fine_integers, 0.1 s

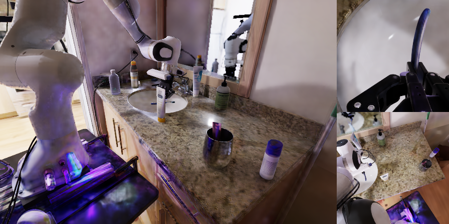R 539 55 12, -21 4 -98, 2 100 4, 11. Camera -87 -572 387, 66 61 -44, 68 -73 1
53935,5510,1231,-198,-29313,-606,1068

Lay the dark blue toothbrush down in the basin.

54841,8339,-4772,-3240,-28606,-458,28
